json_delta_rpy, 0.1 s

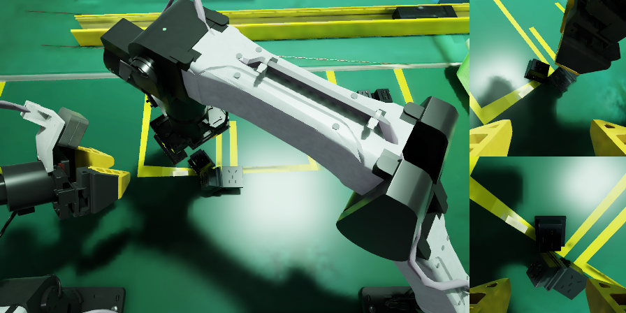R 271 85 117, 7 5 -100, 61 -79 0, 53. L 204 201 159, 41 -71 -58, -59 -69 42, 57. Camera 52 13 563, 39 0 -92, 0 -100 0

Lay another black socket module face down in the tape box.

{"right": {"position": {"x": 0.2, "y": 0.2, "z": -2.8}}, "left": {"grip": 0.61}}
